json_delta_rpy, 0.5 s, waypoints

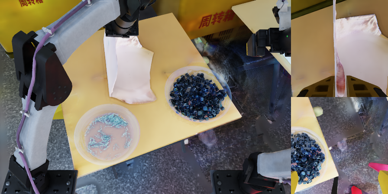R 313 -355 247, 45 0 -89, 0 -100 0, 92. L 436 90 201, 51 26 -82, 15 -96 -21, 9. Camera -125 4 716, 52 -1 -86, 0 -100 1

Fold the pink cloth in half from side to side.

{"right": {"position": {"x": 0.2, "y": 0.1, "z": 0.2}, "rotation": {"roll": 0.0, "pitch": -0.1, "yaw": 0.0}, "grip": 1.00}, "left": {"position": {"x": 7.2, "y": -53.1, "z": -36.6}, "rotation": {"roll": -2.9, "pitch": 0.0, "yaw": 1.0}, "grip": 0.00}}
